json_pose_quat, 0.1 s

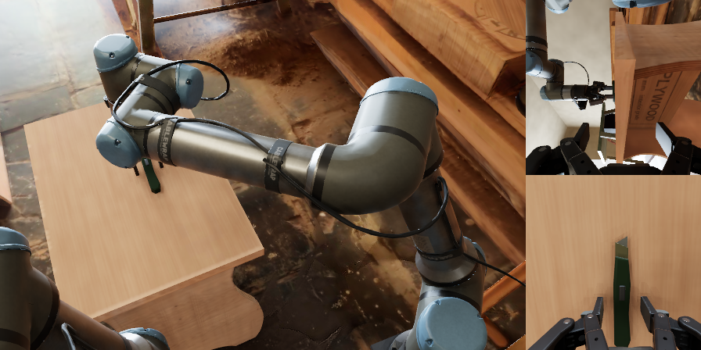R 556 154 604, -1 -1 -100, 4 -100 1, 51. L 316 431 574, 59 -81 1, 0 -1 -100, 87. Camera -165 152 1417, 58 -22 -78, -35 -94 0
{"right": {"position": [0.556, 0.154, 0.604], "rotation": [0.003, 1.000, 0.021, -0.003], "gripper": 0.051}, "left": {"position": [0.316, 0.431, 0.574], "rotation": [0.218, -0.221, 0.667, -0.677], "gripper": 0.087}}

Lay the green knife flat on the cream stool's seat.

{"right": {"position": [0.556, 0.154, 0.628], "rotation": [0.002, 1.000, 0.021, -0.003]}}
